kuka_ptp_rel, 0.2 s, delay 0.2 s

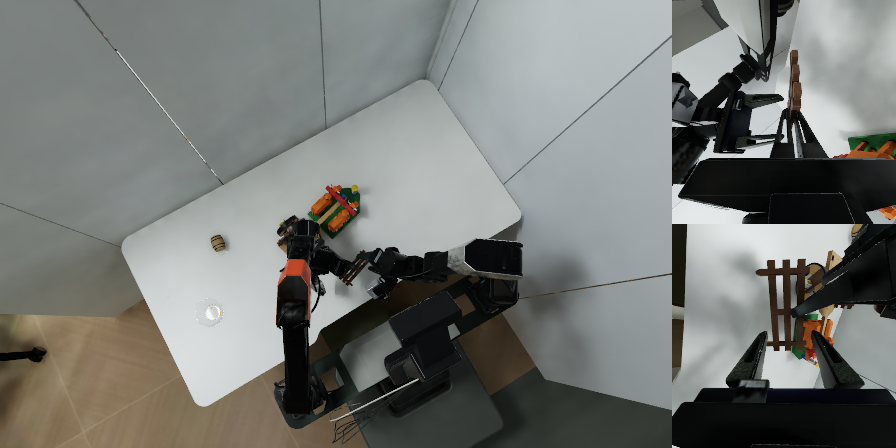R joints 56 106 -38 -23 -10 -70, 247 -16 119, 48 49 -73, 69 31 66, 54. L joints -30 133 -91 51 -54 -146, 260 21 109, -48 -68 -55, 63 16 -76, 6. Camera 119 148 1462, 20 -10 -98, -46 -89 0

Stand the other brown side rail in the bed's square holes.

R: PTP_REL {A1 0.07, A2 -0.70, A3 -0.09, A4 0.46, A5 0.00, A6 0.00}
R: GRIP(55.0)
L: GRIP(0.0)
